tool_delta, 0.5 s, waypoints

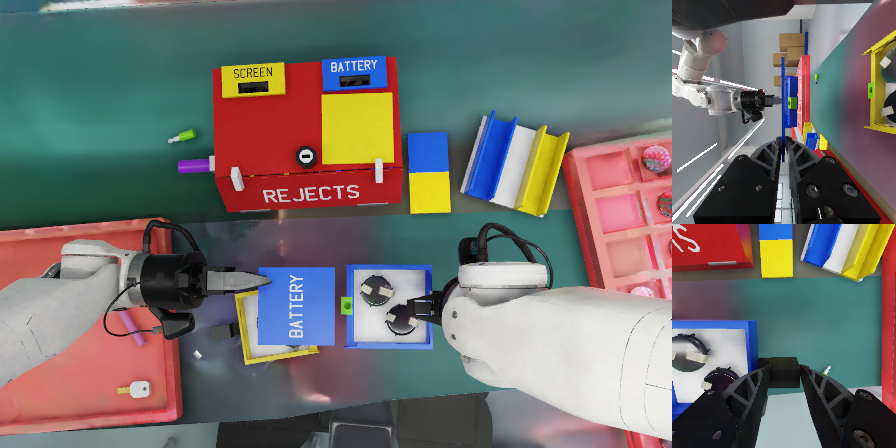R 126 722 -49, 0 100 0, 100 0 0, 32. L -140 717 -8, 100 0 -1, 0 100 0, 3. Camera 868, -5 99 9, 100 5 0

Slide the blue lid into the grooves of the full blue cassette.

R500500500500500500485 L500504521500500501497
